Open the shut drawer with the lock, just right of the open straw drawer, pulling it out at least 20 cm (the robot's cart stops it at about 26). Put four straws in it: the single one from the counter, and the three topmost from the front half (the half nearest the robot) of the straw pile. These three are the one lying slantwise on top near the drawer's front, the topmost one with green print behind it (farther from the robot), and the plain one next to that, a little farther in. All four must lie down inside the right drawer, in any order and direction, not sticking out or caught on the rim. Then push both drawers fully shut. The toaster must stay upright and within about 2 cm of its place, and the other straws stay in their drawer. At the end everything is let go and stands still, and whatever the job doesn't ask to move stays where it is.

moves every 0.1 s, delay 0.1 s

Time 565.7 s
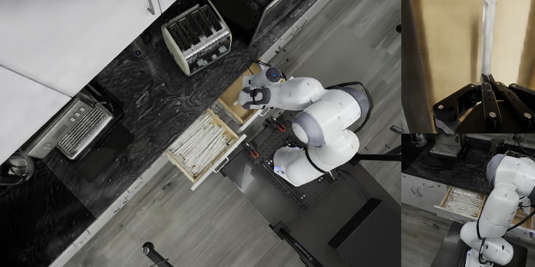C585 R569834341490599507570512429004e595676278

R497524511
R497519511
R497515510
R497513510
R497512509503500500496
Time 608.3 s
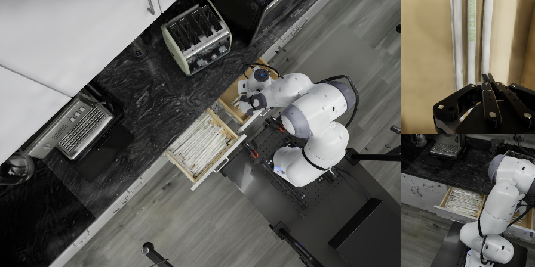C585 R572845334504600495570494429004e589681284

R499501503
hold
hold
hold
hold
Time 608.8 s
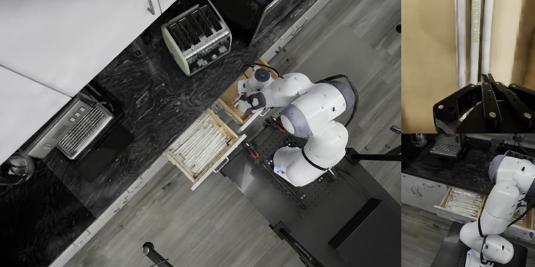C585 R572845335503600497570495429004e589682285

R500499500500500500519
R500500500500500499519
R500500500500500499517
R500500500500500499509
hold
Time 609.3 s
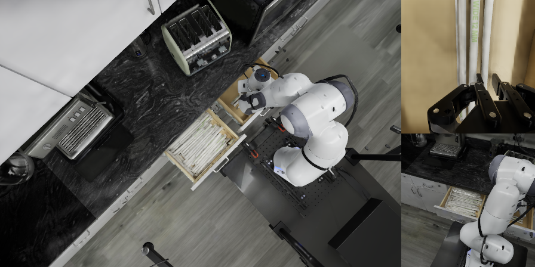C585 R571845335503600497570496429022e589682285

hold
hold
hold
hold
hold
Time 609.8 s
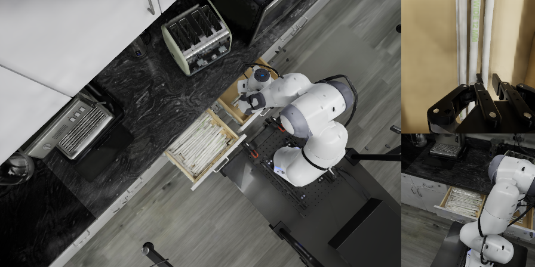C585 R571845335503600497571495429023e589682285

hold
R501487500
R500474500
R497453499
R495433497500500501500
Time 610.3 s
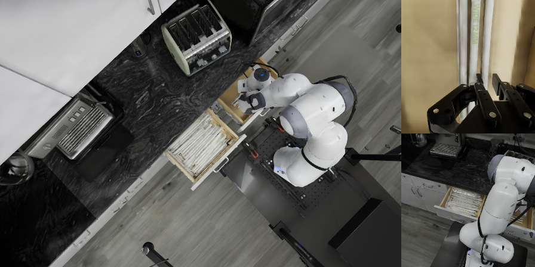C585 R572844336504600497571495429023e589681282

R487421487
R481417476
R477432463500500503500
R475449455
R476464452
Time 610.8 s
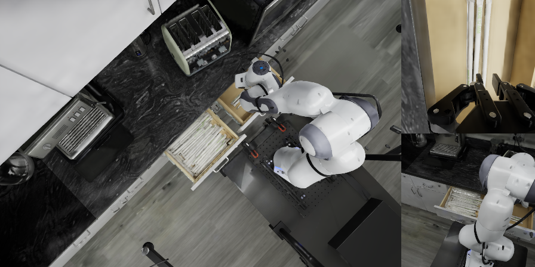C585 R564821334504600498571496430023e599670267

R476478451
R475487452
R474491453
R483494464
R483494465501499501500
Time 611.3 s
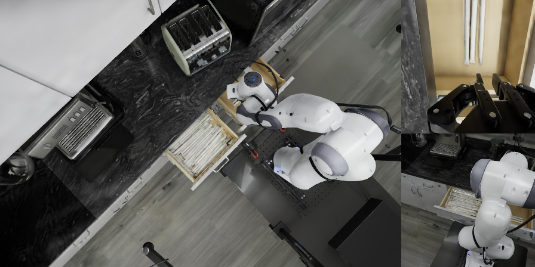C585 R553815320502600497571496430023e603667257

R481494465
R476494461
R482494468
R480495467
R479495467
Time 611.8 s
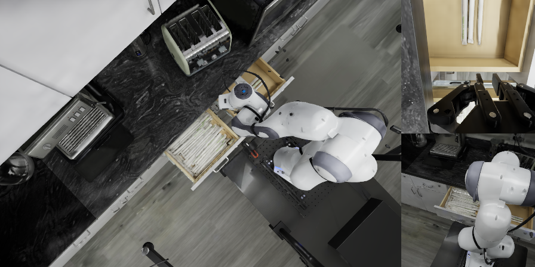C585 R544815308503600498572496431023e602666254

R475495462
R481495470
R479495469
R477495468
R472495464
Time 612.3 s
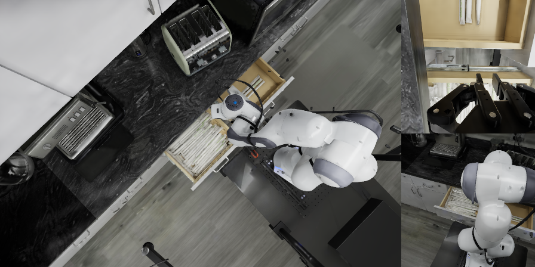C585 R535815298503600498572496431023e601666252

R477495471
R475496470
R473498469500501502500
R469499465
R475500472
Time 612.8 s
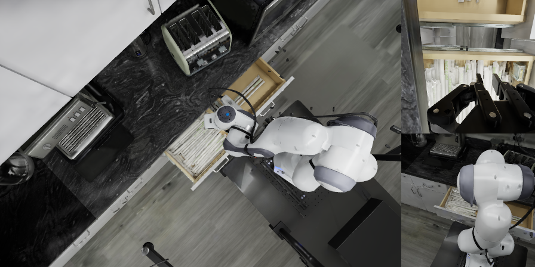C585 R527814287502600499573498431023e599667250

R474504471
R473508470
R469511466499501501500
R475509473
R476516475
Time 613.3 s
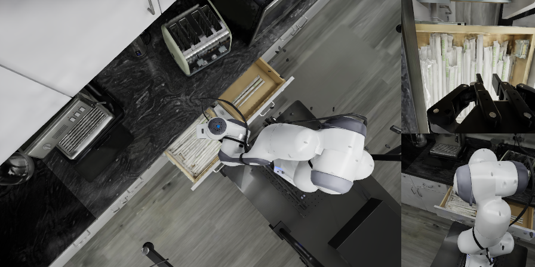C585 R518815276502600499573498431023e595668249

R479521480500500502500
R480524481
R482523482
R485518486
R488516491
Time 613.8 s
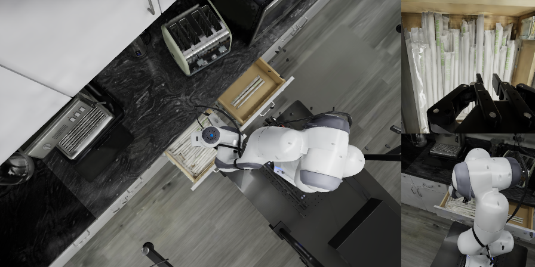C585 R512822268502600499573498431023e587670251

R491514494
R493513496
R494512496
R494511496
R494511497
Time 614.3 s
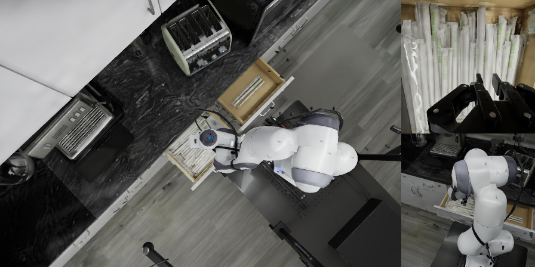C585 R510827266502600499573498431023e582673253

R495510497
R495509498
R495506499
R495503499
R496501500
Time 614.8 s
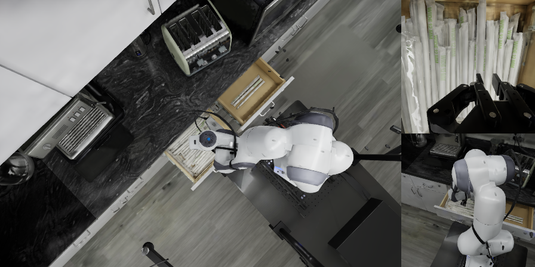C585 R510830265502600499573498431023e579674253

R496500500
R497500500
R497500500
R498500500
hold
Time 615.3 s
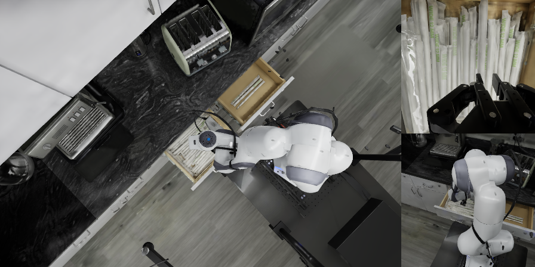C585 R509830265501600499573499431023e579675254

hold
hold
hold
R500508501
R499515502501501500500
R499516502
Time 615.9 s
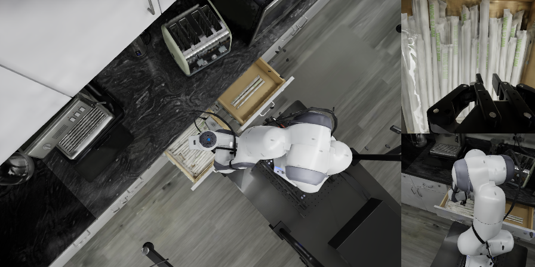C585 R508830265500600499573499431023e578675254

R499519502
R498518502
R496516502
R495511503
R495510502
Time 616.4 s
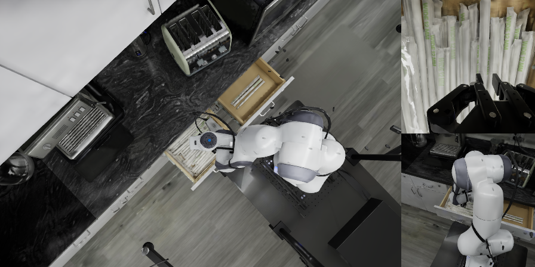C585 R509837265500600500572500431023e573678255

R495509502
R496507502
R496508502
R497509502
R497507502
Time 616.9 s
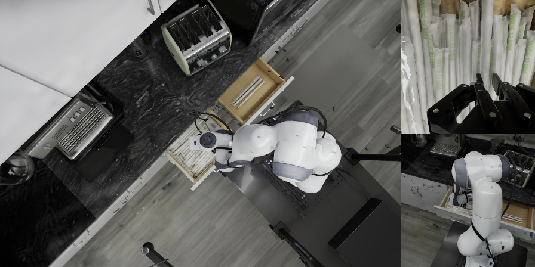C585 R509840265500600500572500431023e571680256

R497505502
R496503502
R496501502
R497501502
R498501501
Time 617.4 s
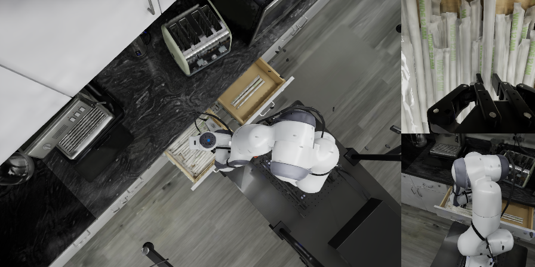C585 R508841266500600500572500431023e570681256

hold
hold
hold
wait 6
R501501500500500500477
R501501500500500500477
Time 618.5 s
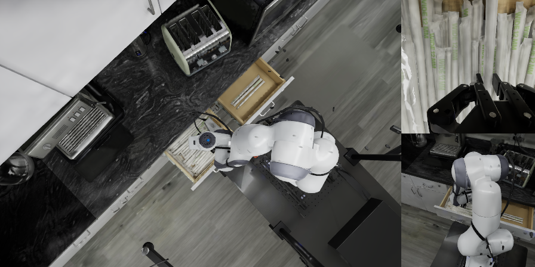C585 R508841266500600500572500431022e569681256

R501501500500500500480
R502500499500500500490
R502500499
R502500499
R502500499
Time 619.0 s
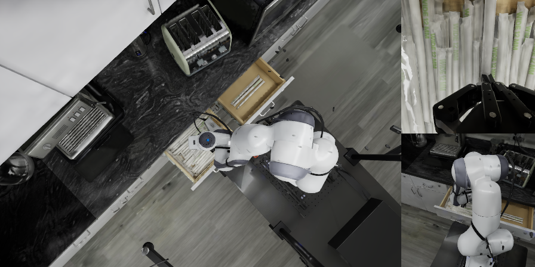C585 R507841266500600500572500431004e569681256

R502500499
R502500499
R502500499
R502500499
R503496499
R503492499
R504488498
R504485498
R504476498
R503467499
R500454501
R499445503
R499440507499502501497
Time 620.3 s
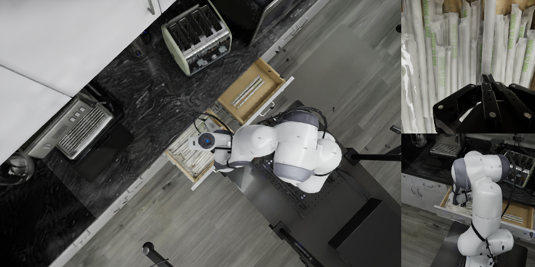C585 R508837266501600501572500431004e572679255

R500438509
R501451508
R503465505
R504479502
R504487500
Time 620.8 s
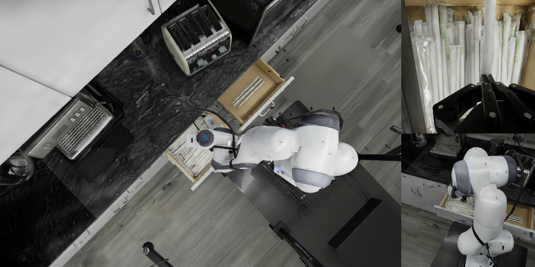C585 R506823268501600501570500429004e583672252

R503489500
R502488501
R501488502
R501490502
R501493500
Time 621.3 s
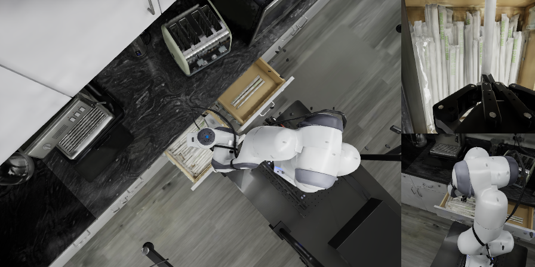C585 R507821268501600500571499429004e584671252

R501497499
hold
R500502499
R499503500
R499502500
